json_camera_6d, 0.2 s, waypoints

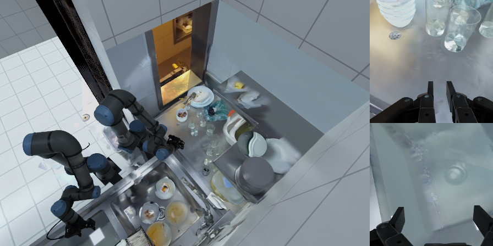R -623 704 1288, 27 77 57, -92 39 -10, 88. L -40 149 1576, 36 -19 91, 90 32 -29, 19. Camera 1900, 1 -51 -86
{"right": {"position": [-0.623, 0.704, 1.288], "rotation": [0.299, 0.500, -0.813, -0.916, 0.388, -0.098], "gripper": 0.088}, "left": {"position": [-0.040, 0.149, 1.576], "rotation": [0.236, -0.928, -0.287, 0.903, 0.319, -0.289], "gripper": 0.019}}

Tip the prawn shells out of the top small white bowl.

{"right": {"position": [-0.623, 0.704, 1.288], "rotation": [0.299, 0.499, -0.813, -0.916, 0.388, -0.098], "gripper": 0.088}, "left": {"position": [-0.032, 0.063, 1.599], "rotation": [0.015, -0.963, -0.268, 0.972, 0.077, -0.223], "gripper": 0.019}}
